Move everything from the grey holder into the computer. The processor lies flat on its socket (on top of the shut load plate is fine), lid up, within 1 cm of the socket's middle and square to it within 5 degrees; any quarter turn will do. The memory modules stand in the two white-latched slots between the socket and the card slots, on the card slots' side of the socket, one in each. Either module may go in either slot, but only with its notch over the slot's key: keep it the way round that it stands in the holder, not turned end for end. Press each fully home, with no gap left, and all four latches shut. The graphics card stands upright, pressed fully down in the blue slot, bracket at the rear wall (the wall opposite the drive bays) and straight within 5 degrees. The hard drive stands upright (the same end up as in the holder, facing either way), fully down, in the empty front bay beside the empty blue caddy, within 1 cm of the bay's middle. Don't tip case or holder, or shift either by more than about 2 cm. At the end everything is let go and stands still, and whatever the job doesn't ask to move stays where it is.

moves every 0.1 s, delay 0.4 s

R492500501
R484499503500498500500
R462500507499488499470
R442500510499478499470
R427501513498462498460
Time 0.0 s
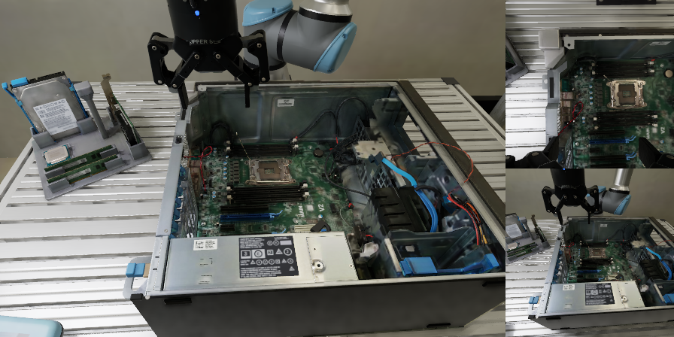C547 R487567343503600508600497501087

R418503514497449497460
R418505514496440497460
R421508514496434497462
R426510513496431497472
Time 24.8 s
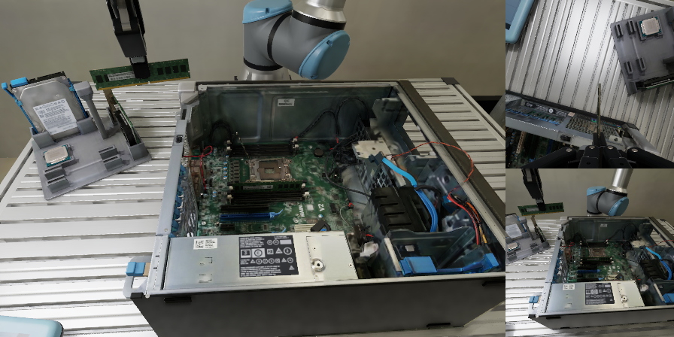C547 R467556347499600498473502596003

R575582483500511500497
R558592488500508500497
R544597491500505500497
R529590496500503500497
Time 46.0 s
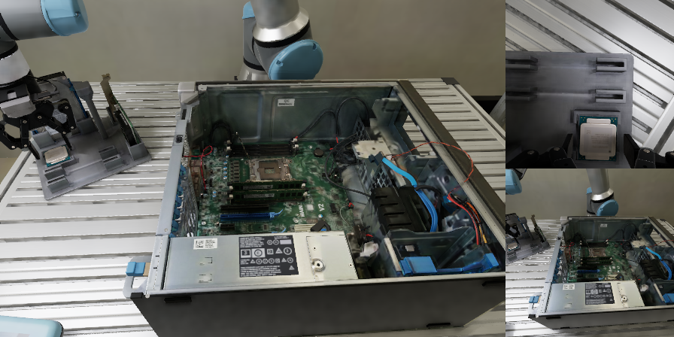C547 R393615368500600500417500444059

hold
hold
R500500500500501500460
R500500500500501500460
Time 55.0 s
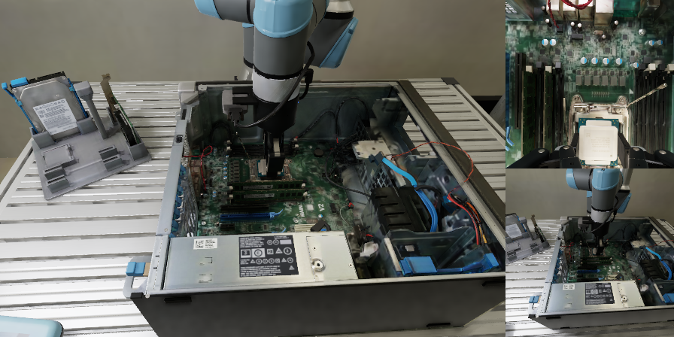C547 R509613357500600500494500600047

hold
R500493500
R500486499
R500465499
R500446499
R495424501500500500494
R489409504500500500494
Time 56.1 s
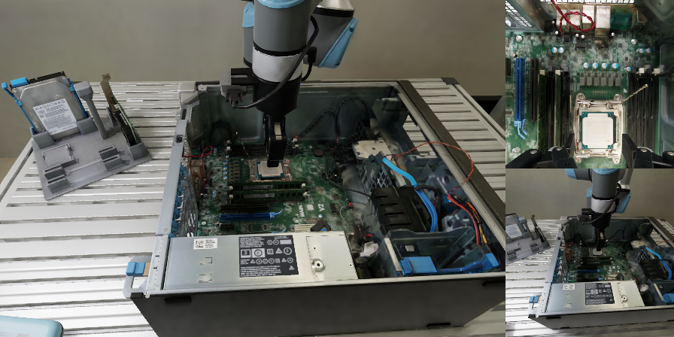C547 R509601357500600500494500600056

R412440533499534500492
R405452536499540500493
R399466538499545500500
R396477539500548500500
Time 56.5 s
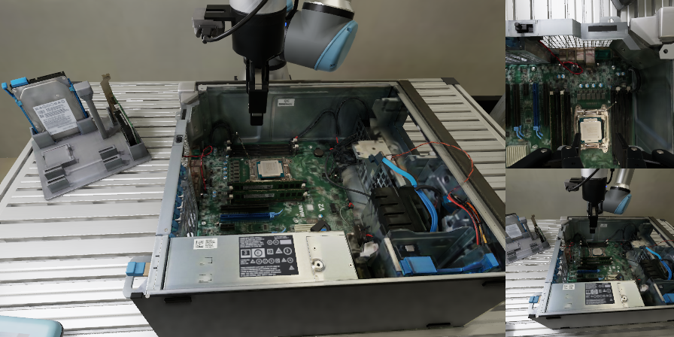C547 R497577360500600500503500600041

R394492540500549500500
R393503540500549500500
R395520539500545500500
R398534537500541500500
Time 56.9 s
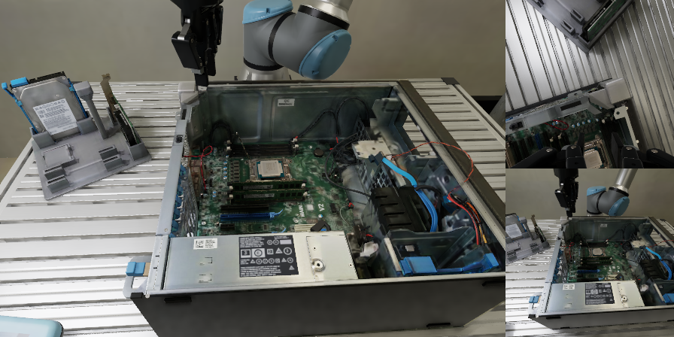C547 R477567367500600500531500595033

R411553533500532500500
R423568528500525500500
R445575521500516500500
R463576515500510500500
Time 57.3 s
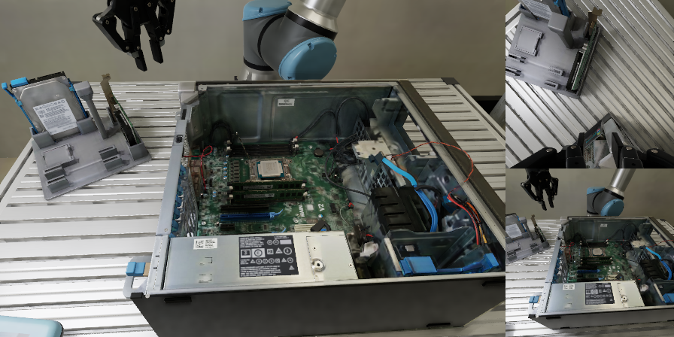C547 R451567376500600500566500575033

R479563509500505500500
R490550506
R496533503
R499520502
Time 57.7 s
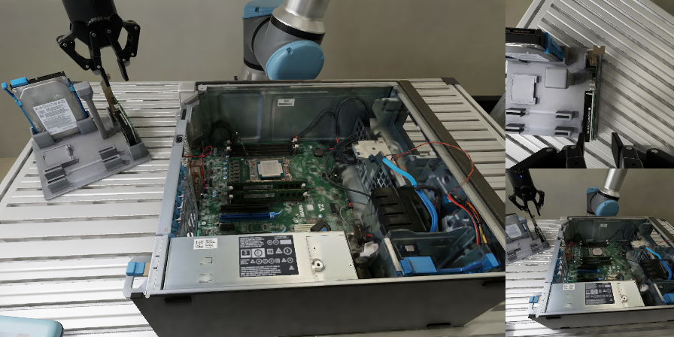C547 R432581382500600499581501558033

R500511501
R500506501
R500504501
R500502501
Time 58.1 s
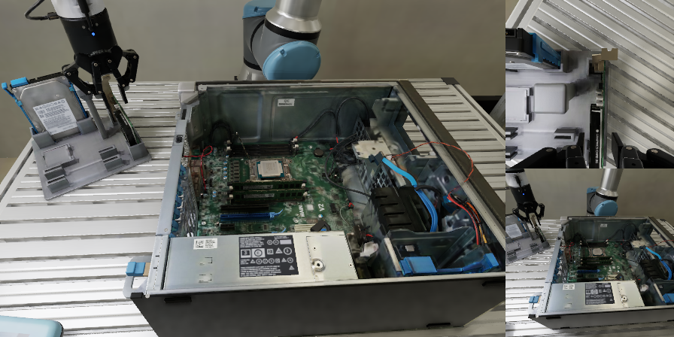C547 R428594384499600499583501556033

hold
hold
hold
hold
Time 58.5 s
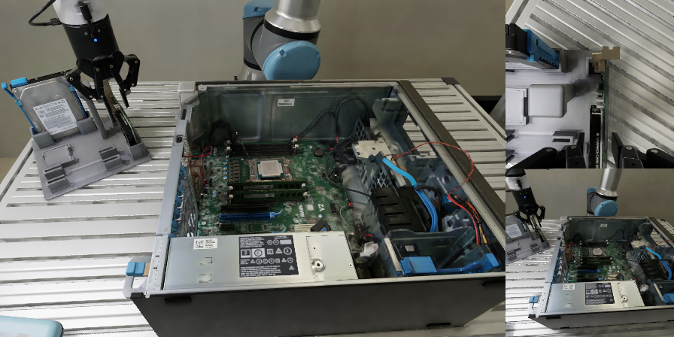C547 R428596384500600499583501556033

R500505500
R500512500
R499520500
R499527500
R499529500
R500528500
R500521500
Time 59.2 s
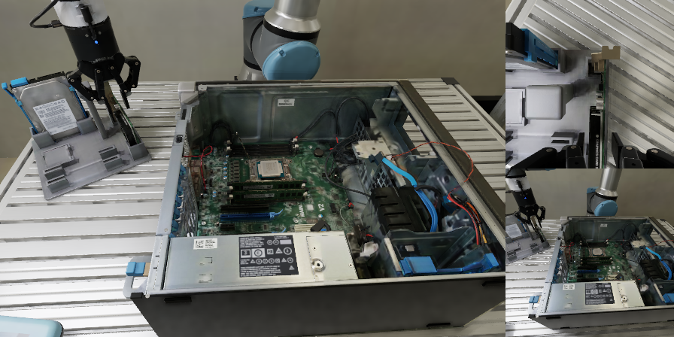C547 R428598384500600499583501556033

R500514500
R500508500
R500504500
hold
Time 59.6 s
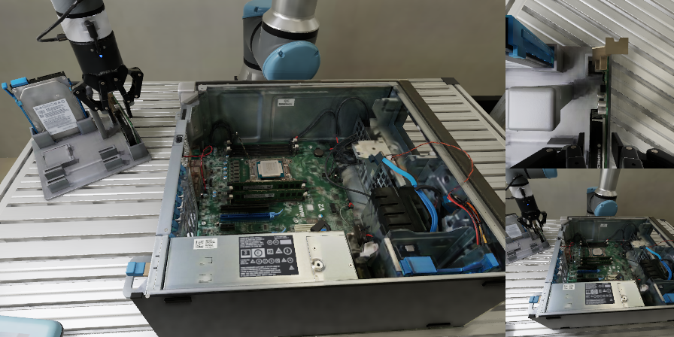C547 R428604384500600499583501556033

hold
hold
hold
R500499500501500500466
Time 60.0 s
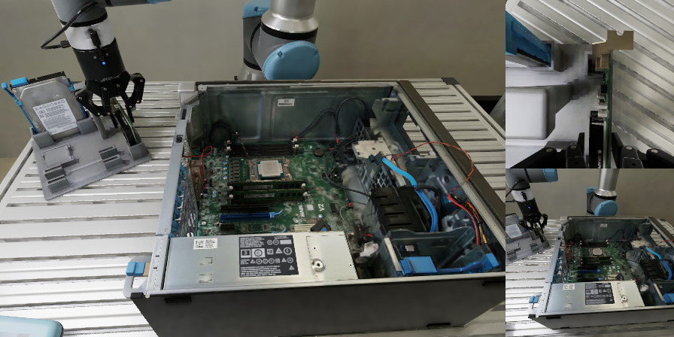C547 R428606384500600499583501556033

R500499500501500500466
R500499500501500500466
hold
R499499500500500500479
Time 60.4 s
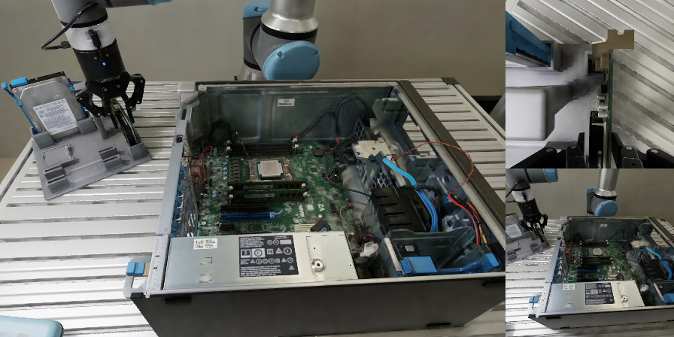C547 R428607384500600500583501556033

R499499500500500500479
R499499500500500500479
hold
hold
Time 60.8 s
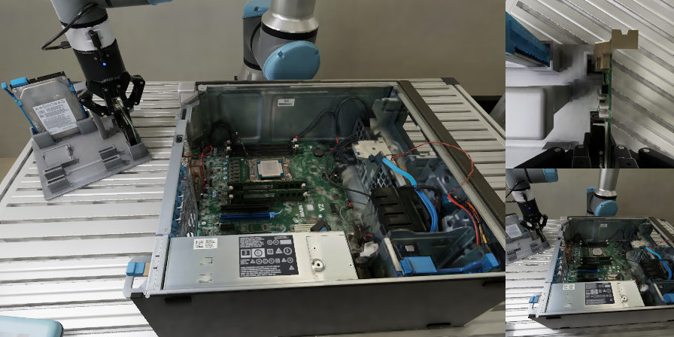C547 R428607384500600500583500556021

hold
R499494500
R499487499
R499476499
R499467499
R499461500
R500457500
R502445499
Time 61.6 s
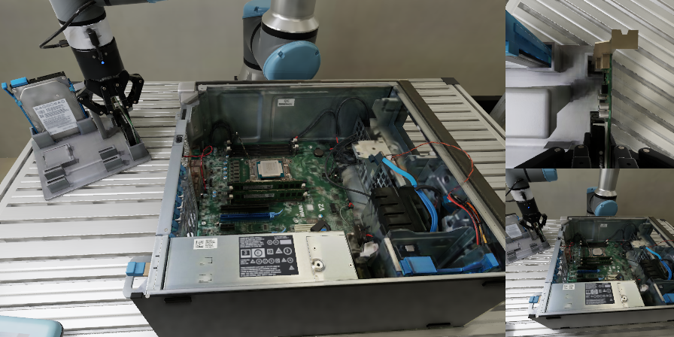C547 R427605384500600501583500556021

R504433498
R512418492500497500490
R520406487500495500490
R534404478500489500490
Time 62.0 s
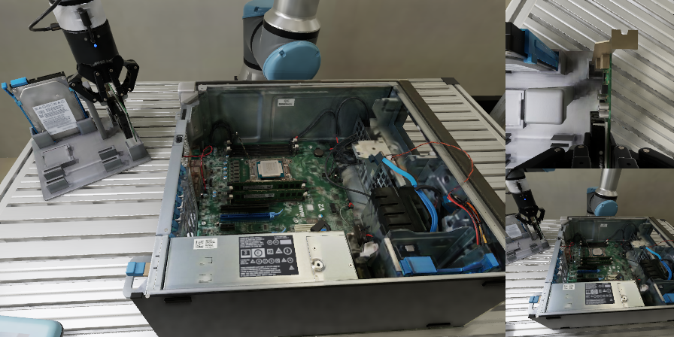C547 R427595384500600501583500556021

R547404470500485500490
R561414461500479500490
R572424454500475500490
R581437448500470500490
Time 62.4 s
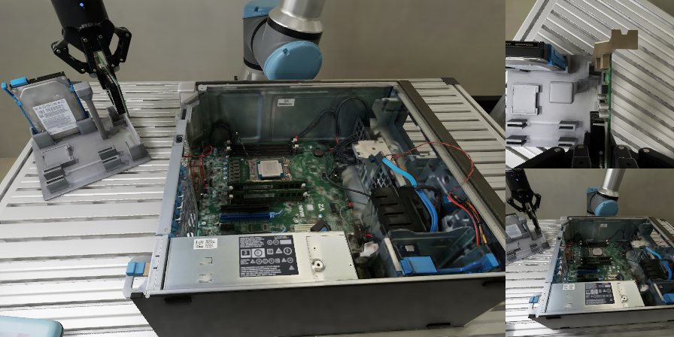C547 R429579382500600501582500557021

R587448444501467500490
R592460441501465500490
R594469439501463500490
R596479437501462500490
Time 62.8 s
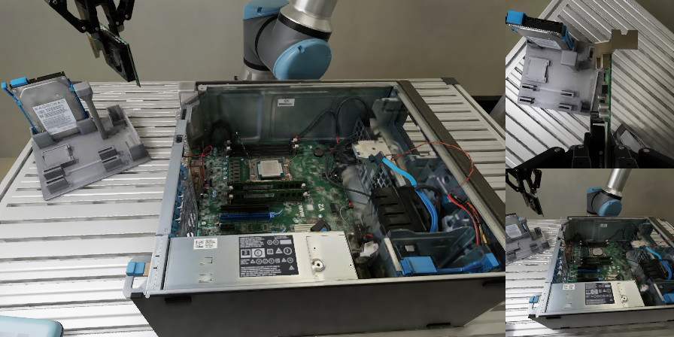C547 R442557374500600501572500569021

R596488436501462500490
R596500434501463500490
R595510434501465500490
R588529436501468500490
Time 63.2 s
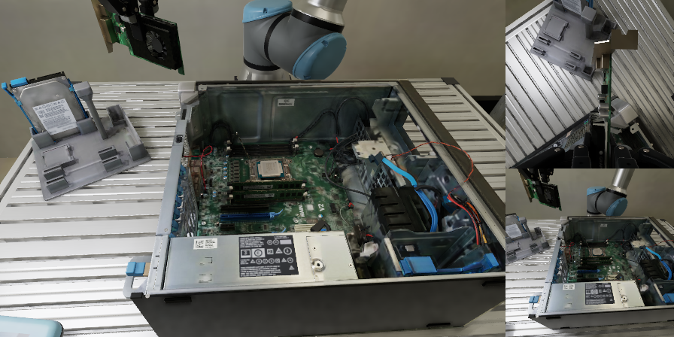C547 R466546358500600501546499589021

R582546438501471500490
R564568447501476500490
R547585456501480500490
R528594470501486500490
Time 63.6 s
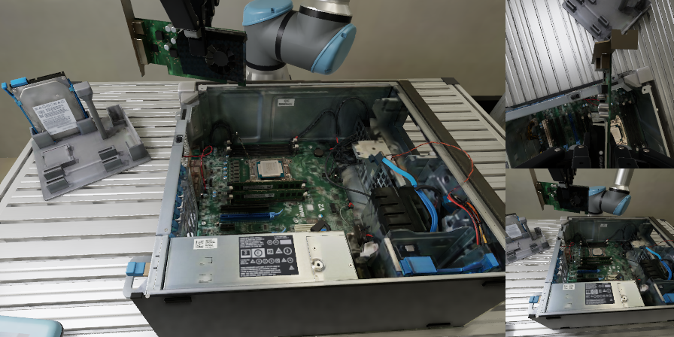C547 R486546344499600502521498598021

R513596480501491500490
R502587489500495500490
R496577495
R492568499
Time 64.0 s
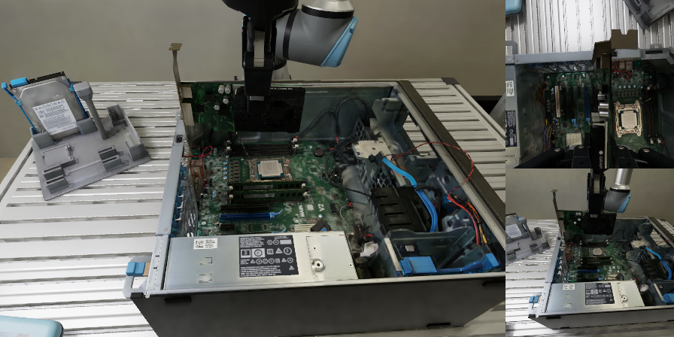C547 R502560330499600502500498600021

R490562500
R491551501
R493542501
R495529501
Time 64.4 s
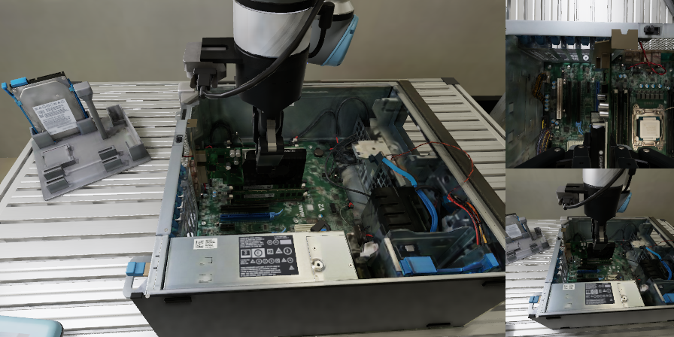C547 R503581326499600502494498600021

R497518501
R499511502
R499506502
R500504502
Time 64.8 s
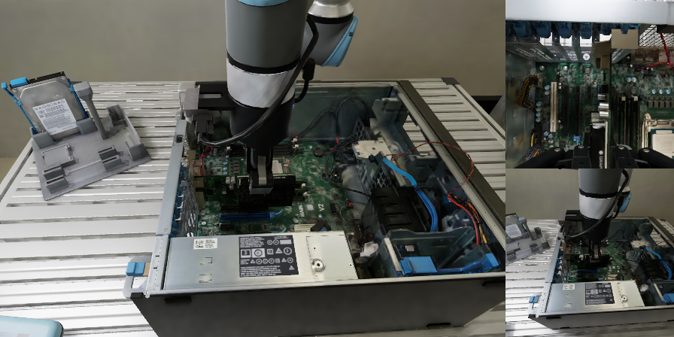C547 R501593326499600502493498600021

R500502502
R500502501
hold
hold
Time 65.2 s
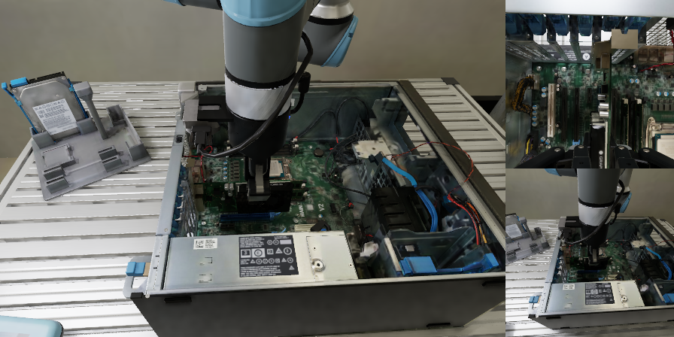C547 R501596326499600502493498600021

hold
hold
hold
R499502500
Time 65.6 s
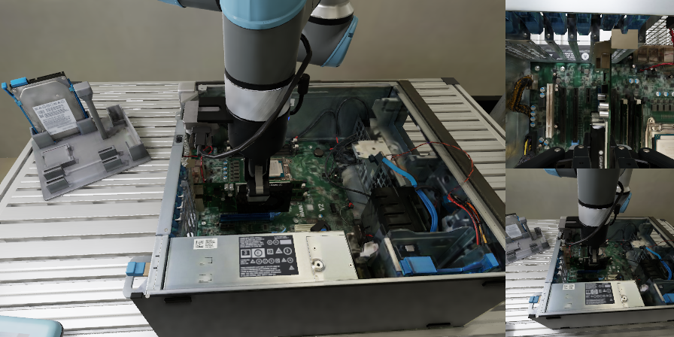C547 R501597326499600502493498600021

R498504501500500499490
R498505501
R498506501
R499505500
R499505500
R500504500
R500502500
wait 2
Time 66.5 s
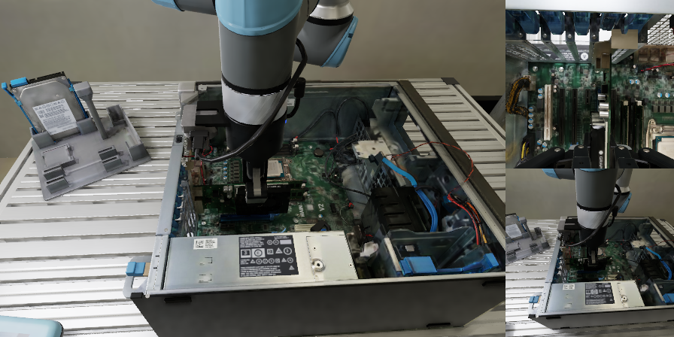C547 R500598326499600502493498600021

R500502500
R500503500
R500504500
R500504500
R500504500
R500504500
R500503500
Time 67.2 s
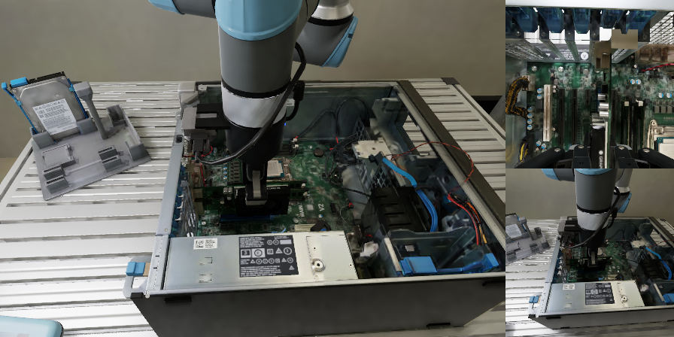C547 R500599326500600502493498600021

R500503500
R500503500
R500503500
R500503500
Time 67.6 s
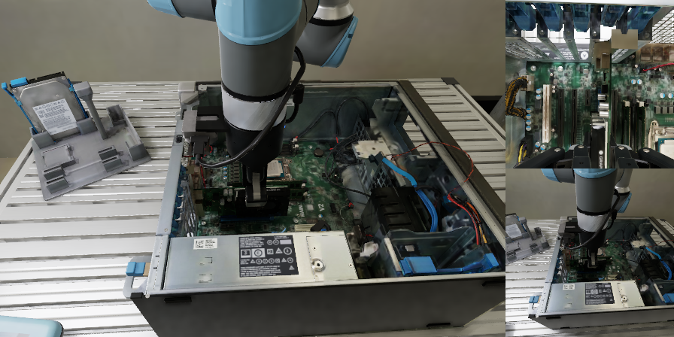C547 R500600326500600502493498600021

R500504501
R500504501
R501504501
R500500500
